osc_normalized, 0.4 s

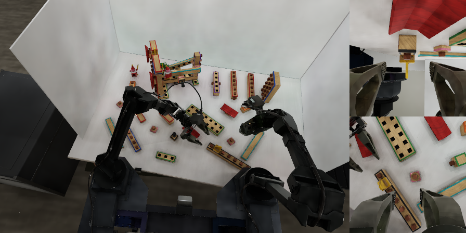R 224 -249 192, 24 27 -93, 41 -90 -15, 36. L 229 -88 61, -43 -73 -52, 87 -50 -2, 62. Camera -197 31 996, 50 3 -87, 7 -100 1

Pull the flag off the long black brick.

[-0.036, 0.116, -0.085, 0.041, -0.076, 0.206, -0.04, -0.032, -0.067, -0.048, -0.030, 0.019, 0.003, -0.82]
